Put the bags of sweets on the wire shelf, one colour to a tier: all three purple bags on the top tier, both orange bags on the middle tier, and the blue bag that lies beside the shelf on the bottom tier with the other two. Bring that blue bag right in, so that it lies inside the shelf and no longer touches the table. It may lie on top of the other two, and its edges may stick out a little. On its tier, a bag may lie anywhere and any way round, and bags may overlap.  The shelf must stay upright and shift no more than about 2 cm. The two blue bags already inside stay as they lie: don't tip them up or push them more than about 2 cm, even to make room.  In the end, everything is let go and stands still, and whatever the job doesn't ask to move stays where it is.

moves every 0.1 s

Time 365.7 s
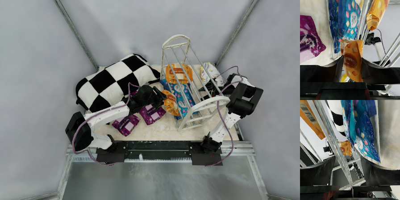C560 R574677361409534523527592471090 L521664345566551554545414526050

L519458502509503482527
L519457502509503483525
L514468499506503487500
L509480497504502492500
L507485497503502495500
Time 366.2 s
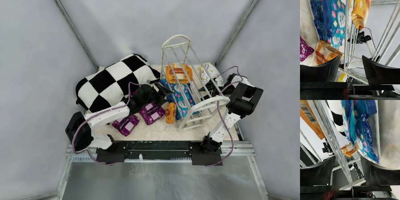C560 R574677361409534523527592471090 L525656347573538557533407519075

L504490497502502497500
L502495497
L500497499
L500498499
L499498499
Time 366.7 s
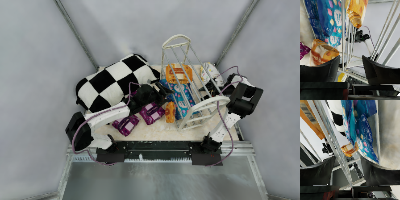C560 R574677361409534523527592471090 L526654346574536557531407517075

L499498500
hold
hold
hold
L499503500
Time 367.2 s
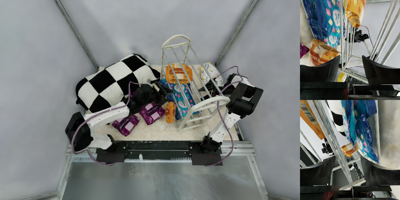C560 R574677361409534523527592471090 L526653346575535557531406517075

L499503500
L499503500
L499503500
L499503500
R509499502500502499500 L499503500
R518499504500504497500 L500502500
R532500509501507494460 L500502500
R542502513502508492460
R540507499501508489460
R533512483500508487460
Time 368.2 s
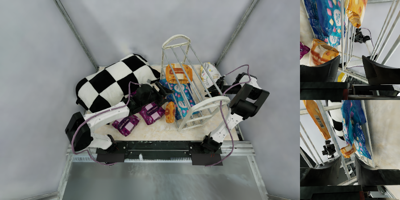C560 R585676364414539532531591473048 L526653346574535557531407517075

R522519467497504483460
R515519458497501479476
R510512471499499482500
R511518472498496481500
R514527472495494480500
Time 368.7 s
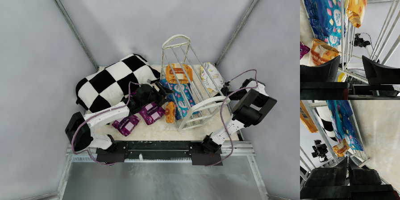C560 R591681351423555533546583469005 L526653346574535557531407517075

R516536467493491478500
R518537465493489476500
R517538469494488476500
R516539471494488477500
R513530480496491483500
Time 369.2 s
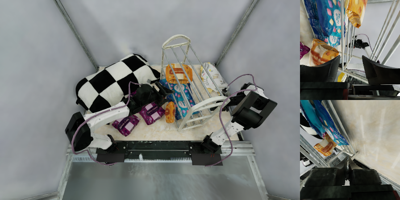C560 R595693340434572520565569467005 L526653346574535557531407517075

R508528485498493486500
R503526489499494489500
R499526489500495490500
R500519493501496492500
R498515496501497494500
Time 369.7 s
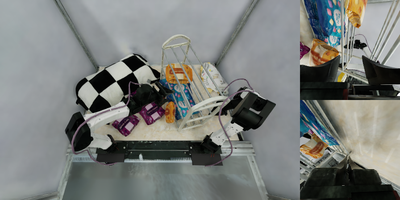C560 R595702335440579514573561468005 L526653346574535557531407517075

R496511498501498495500
R494510497500498497500
R493509497499498498500
R494508497
R493508496
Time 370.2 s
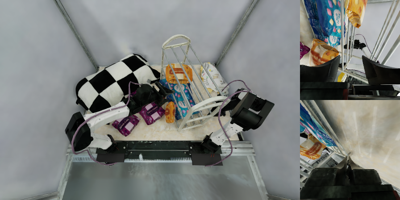C560 R594704334441579513574560470005 L526653346574535557531407517075

R492508496
R494506497
R497504500
R498503500
R499502500
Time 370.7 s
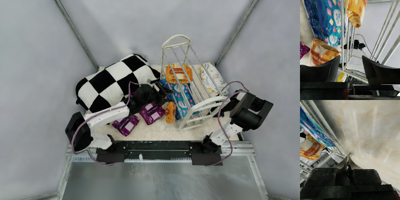C560 R592706333441579513574560470005 L526653346574535557531407517075

R498502499
R498502499
R499501499
hold
hold
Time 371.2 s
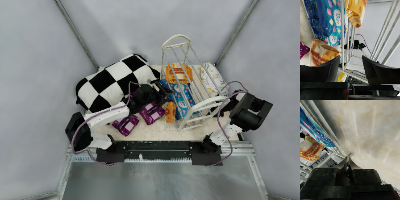C560 R591706333442580513575559470005 L526653346574535557531407517075

hold
hold
hold
hold
L491502497498500503500
L483502495497500506500
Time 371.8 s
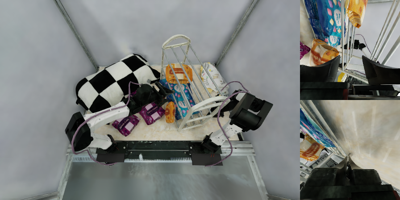C560 R592706333442581512575559470005 L526654345574537556532407518075

L478501487496501514472
L476495479497502519472
L480492475498503523480
L484499472498504526500
L486512470497504530500
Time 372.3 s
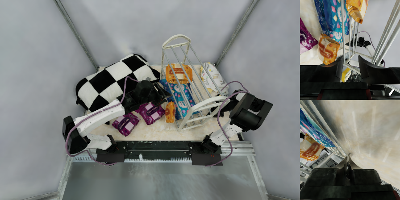C560 R592706333442581512575559470005 L522649340570548553547413518048

L485521472496504532500
L484528475496503534500
L483531476496502535500
L482530476496502535500
L482526476497503534500
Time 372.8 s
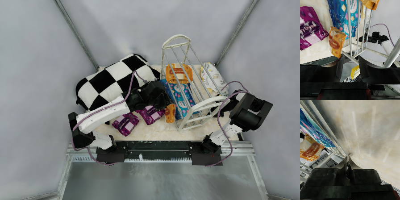C560 R592706333442581512575559470005 L523650329554571546574434514048

L481525478498503533500
L481525478499503533500
L486526482500503530500
L490525487500503526500
L492524492501502521500
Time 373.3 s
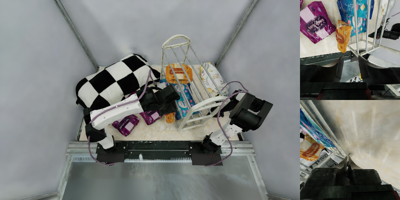C560 R592706333442581512575559470005 L526655321536584541590457508048

L489519497501500516500
L488516500501499512500
L488514503501498508500
L490514505501498507500
L491516506501498506500
L492519506501499506500
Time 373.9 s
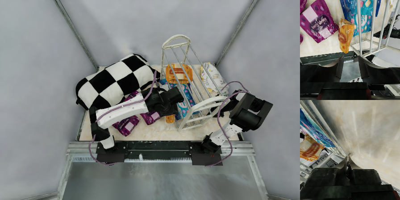C560 R592706333442581512575559470005 L526658320530586541593464507048

L493521506501499506500
L492521506501498506500
L492518505501498506500
L491516505501498506500
L491515505501498506500
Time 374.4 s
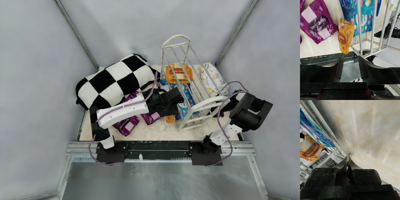C560 R592706333442581512575559470005 L526660320531586541593464506048

L490515505501498506500
L490515505501498506500
L491513504500498506500
L494507504500498504500
L496503502
